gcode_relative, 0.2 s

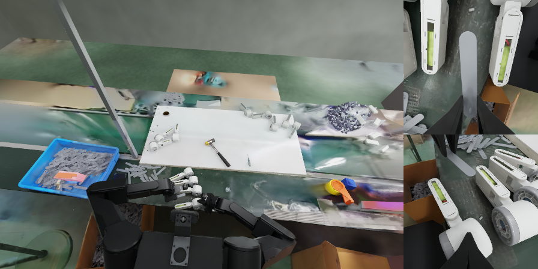R 311 -30 43, 25 82 -52, 96 -29 0, 0. L 318 124 63, 4 -12 -99, -95 -31 0, 15. Camera -66 -61 1167, 62 4 -78, 8 -100 2

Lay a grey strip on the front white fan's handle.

T1 G91 G1 X0.3 Y0.5 Z0.2
T2 G91 G1 X-7.5 Y-5.3 Z-3.2 A0.1 B-0.1 C-1.7 S10.2
